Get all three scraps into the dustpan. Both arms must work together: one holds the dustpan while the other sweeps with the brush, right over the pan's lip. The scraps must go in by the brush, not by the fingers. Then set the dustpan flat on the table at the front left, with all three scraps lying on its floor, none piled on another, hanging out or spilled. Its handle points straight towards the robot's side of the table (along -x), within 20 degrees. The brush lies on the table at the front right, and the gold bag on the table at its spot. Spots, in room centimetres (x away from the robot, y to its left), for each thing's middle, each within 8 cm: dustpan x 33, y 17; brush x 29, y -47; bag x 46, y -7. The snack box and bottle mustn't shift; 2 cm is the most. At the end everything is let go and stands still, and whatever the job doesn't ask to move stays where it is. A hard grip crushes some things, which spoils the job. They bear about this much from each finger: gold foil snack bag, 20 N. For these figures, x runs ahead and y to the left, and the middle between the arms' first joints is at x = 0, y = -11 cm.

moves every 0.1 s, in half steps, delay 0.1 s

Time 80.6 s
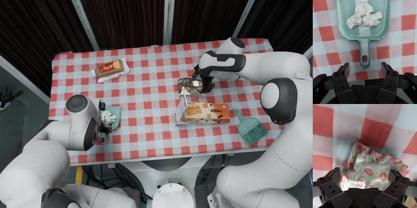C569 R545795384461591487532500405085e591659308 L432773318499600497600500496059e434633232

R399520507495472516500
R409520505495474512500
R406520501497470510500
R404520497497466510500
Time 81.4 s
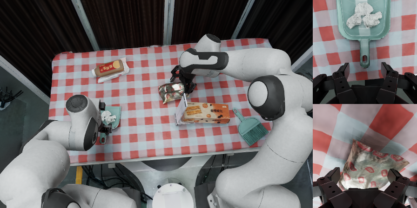C569 R519794379459587471558500418085e585664314 L432773317499600497600500496059e434633232

R435524489498468504500
R431524483498464504500
R449524490498470502500
R447526486498474502500
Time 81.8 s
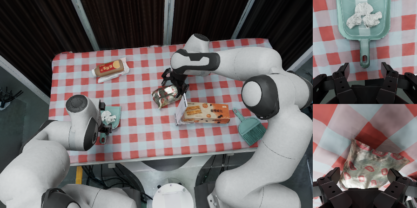C569 R510794374462585464570500428085e581666316 L432773317499600497600500496059e434633232

R445526482500478502500
R474512500500484502500
R501496518500490500500
R522476534500494500500
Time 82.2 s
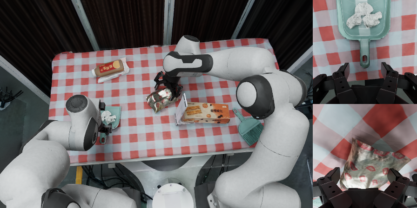C569 R503794370465584460576500435085e578667317 L432773317499600497600500496059e434633232

R535460543
R531438536
R522422526
R513440517
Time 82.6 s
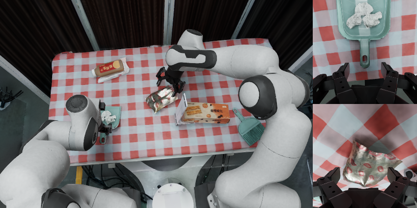C569 R506788374464584459576500435085e579666316 L432773317499600497600500496059e434633232

R505462510
R502486506
hold
R500506502
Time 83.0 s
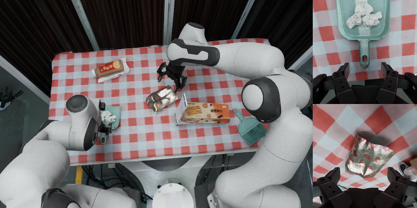C569 R507781375466585459577501437085e579662314 L432773317500600497600500496059e434633232

R500508502
R500508504
R500506504
R500506504
R498504506
R498500506
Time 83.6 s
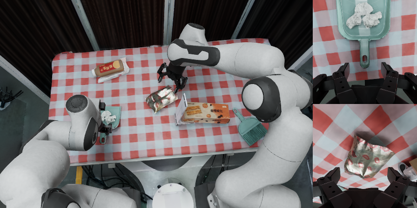C569 R508782375466584459577500436085e580663314 L432773317500600497600500496059e434633232

R498500506
R497498508
R500500506
R500500504
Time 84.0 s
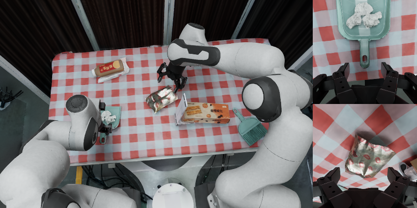C569 R507782375465584459577501436085e580663314 L432773317500600497600500496059e434633232

hold
hold
hold
hold
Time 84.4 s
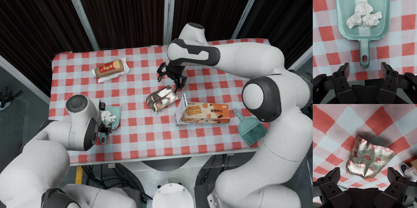C569 R507782376465584459577501436085e580663314 L432773317500600497600500496059e434633232

hold
hold
hold
hold
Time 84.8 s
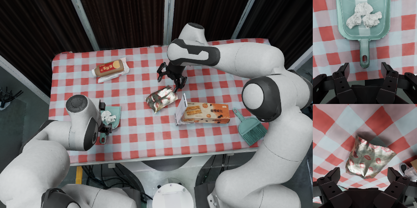C569 R507782376466584459577501436085e580663314 L432773317500600497600500496059e434633232

hold
hold
hold
hold
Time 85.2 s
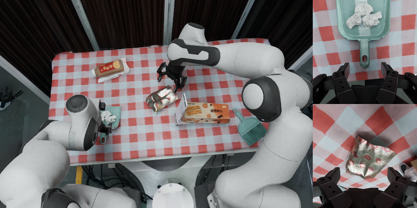C569 R507782376466584459577501436085e580663314 L432773317500600497600500496059e434633232

hold
hold
hold
hold
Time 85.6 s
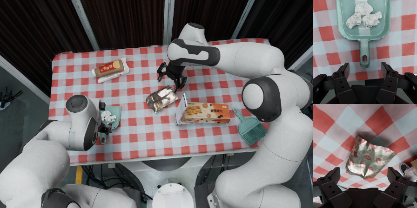C569 R507782376466584459577501436085e580663314 L432773317500600497600500496059e434633232

done
